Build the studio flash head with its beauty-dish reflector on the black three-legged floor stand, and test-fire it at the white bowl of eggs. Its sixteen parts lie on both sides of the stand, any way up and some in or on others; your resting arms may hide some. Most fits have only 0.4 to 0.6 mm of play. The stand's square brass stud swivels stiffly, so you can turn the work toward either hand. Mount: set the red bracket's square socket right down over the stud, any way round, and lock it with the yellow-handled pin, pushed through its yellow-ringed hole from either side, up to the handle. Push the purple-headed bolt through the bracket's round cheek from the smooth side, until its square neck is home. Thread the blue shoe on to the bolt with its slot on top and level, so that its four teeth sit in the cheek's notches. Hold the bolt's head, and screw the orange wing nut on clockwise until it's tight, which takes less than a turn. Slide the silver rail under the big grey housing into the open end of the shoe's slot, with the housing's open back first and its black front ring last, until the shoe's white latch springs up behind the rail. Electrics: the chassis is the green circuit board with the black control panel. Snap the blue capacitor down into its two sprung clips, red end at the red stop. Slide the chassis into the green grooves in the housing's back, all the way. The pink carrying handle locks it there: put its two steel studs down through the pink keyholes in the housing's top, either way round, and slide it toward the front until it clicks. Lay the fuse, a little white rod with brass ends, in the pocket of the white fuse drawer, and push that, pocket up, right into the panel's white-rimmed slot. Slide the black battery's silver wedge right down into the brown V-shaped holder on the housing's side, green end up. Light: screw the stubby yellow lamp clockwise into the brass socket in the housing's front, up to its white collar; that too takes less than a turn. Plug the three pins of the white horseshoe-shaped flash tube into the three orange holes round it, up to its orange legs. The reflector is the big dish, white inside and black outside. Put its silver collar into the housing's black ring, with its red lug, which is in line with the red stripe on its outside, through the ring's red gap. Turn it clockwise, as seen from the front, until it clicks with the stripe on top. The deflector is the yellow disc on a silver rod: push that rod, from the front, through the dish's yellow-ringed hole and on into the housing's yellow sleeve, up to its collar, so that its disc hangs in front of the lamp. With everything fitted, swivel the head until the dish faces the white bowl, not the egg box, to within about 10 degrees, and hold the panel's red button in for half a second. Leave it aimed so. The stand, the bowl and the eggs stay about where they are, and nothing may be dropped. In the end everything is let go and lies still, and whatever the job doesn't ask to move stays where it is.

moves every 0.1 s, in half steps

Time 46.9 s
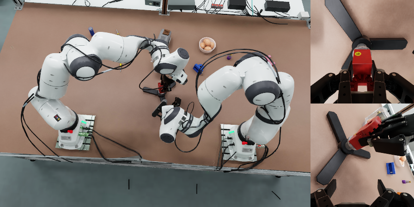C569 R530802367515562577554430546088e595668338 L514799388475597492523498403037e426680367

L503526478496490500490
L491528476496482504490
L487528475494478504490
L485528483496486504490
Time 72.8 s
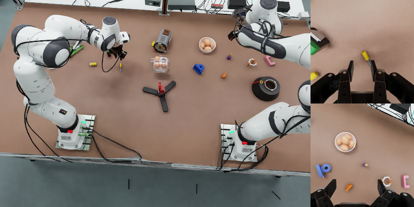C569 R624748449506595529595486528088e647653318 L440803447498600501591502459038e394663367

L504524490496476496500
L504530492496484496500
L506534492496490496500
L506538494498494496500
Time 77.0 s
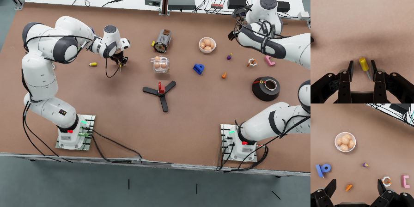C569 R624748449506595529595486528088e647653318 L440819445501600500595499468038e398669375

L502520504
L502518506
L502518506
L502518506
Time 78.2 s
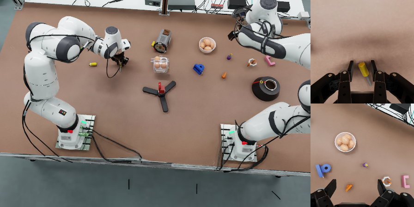C569 R624748449506595529595486528088e647653318 L441822446500600500594500467038e400671378

L498496496
L498496496
L498496496
L498496496
L498496496
L498496496
L498496496
L498496496
L498496496
L498496496
L498496496
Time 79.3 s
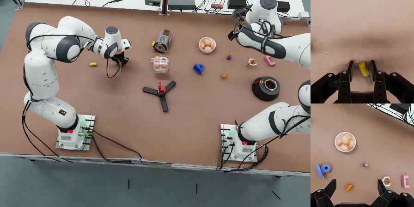C569 R624748449506595529595486528088e647653318 L441822446500600500595500467038e400671378

L498496496500500500462
L498496498500500500462
L500498498500500500463
L500500500500500500478
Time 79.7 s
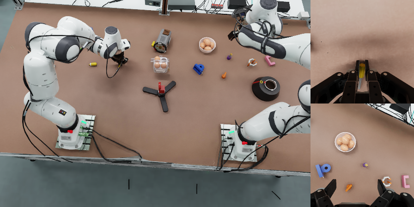C569 R624748449506595529595486528088e647653318 L440821446500600500595500467014e399670377

L500502500500500500486
L500502500500500500486
L500500502500500500486
L502500502
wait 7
R481514483500498494500
R463528465497494486500
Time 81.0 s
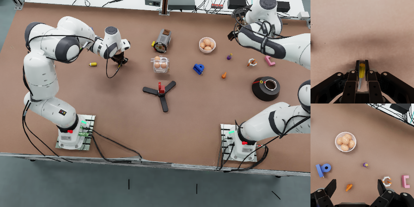C569 R623749448507595529595485528088e647653318 L440822446500600500595500467014e399670377

R452538454497492480500
R446548444499492474500
R446552440503490472500
R443552438503488472500
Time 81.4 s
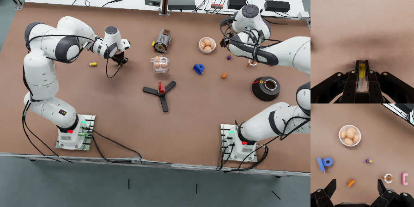C569 R614754441517594528591474533088e644653317 L441821446500600500595500467014e399670377

R460542452503490480500
R458540452505490482500
R458540452507488480500
R448546446509486478500
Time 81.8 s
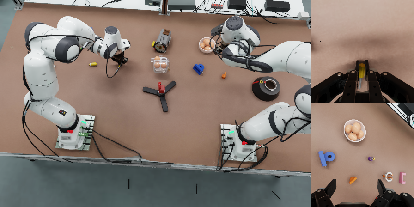C569 R607760434525592531585464537088e642653316 L441821446500600500595500467014e399670377

R454540452509488482500
R450542450509486484500
R450544450511484484500
R442548446513482481500
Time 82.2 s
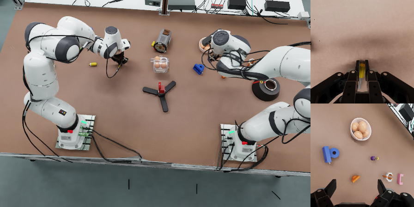C569 R600765427531587537579454541088e640653315 L441821446500600500595500467014e399670377

R450542456511484486500
R446546454512482488500
R444548454514480489500
R438554448516478489500
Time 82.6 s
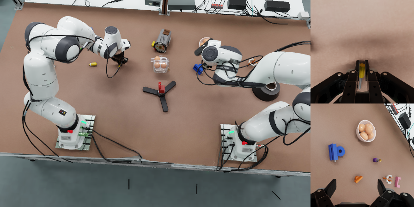C569 R593770420534582546572446544088e638653315 L441821446500600500595500467014e399670377

R444548454512482492500
R440552452512480494500
R438552452512478496500
R432558447514476495500
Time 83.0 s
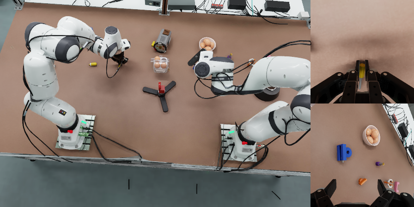C569 R585775414534577554565439546088e635653316 L441821446500600500595500467014e399670377

R442552452510480498500
R440554448510478498500
R438554448510476498500
R432558443512472500500
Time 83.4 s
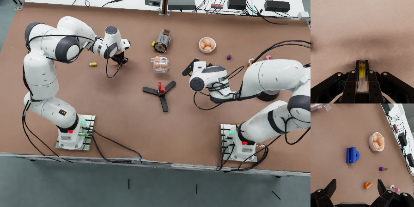C569 R577781407529572562558435548088e631653318 L441821446500600500595500467014e399670377

R444552448508478500500
R444554446508476502500
R442556444508474502500
R435560439510472502500
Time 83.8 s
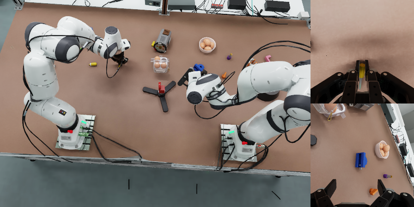C569 R568786401522568570553432551088e627654321 L441821446500600500595500467014e399670377

R448554446506478502500
R446554444506478502500
R444554444506476502500
R436556441508472504500
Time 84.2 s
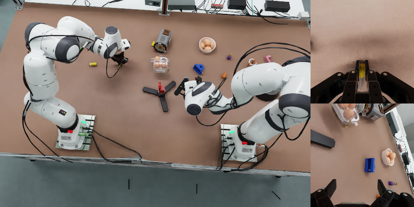C569 R561792394513566574548430553088e622655324 L441821446500600500595500467014e399670377

R429562435508470504500
R425564433506470504500
R440554446504476504500
R442552452502478504500
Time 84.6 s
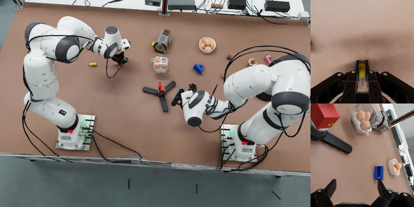C569 R552798385502563578542429556088e615657327 L441821446500600500595500467014e399670377

R444548456502478504500
R448546456500480504500
R450546456500480504500
R456544458500482504500
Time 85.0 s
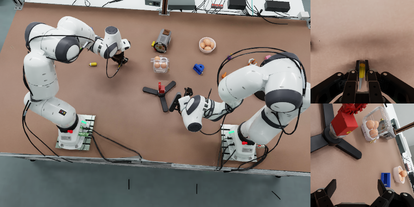C569 R546802381494562579538429559088e610659330 L441821446500600500595500467014e399670377

R460540462500484504500
R473534471498488502500 L500480500
R481526479498492502500 L500460500
R489522484498494502500 L502430498498506500490
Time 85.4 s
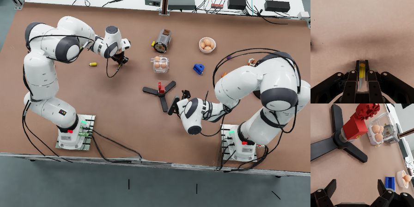C569 R542805378490561578536429560088e607660331 L441821446500600500594500467014e399670376

R491518486 L504406496496510500490
R493518486 L504394492496514500490
R495518486 L508398490498516498490
R498516488 L507414486498516496490
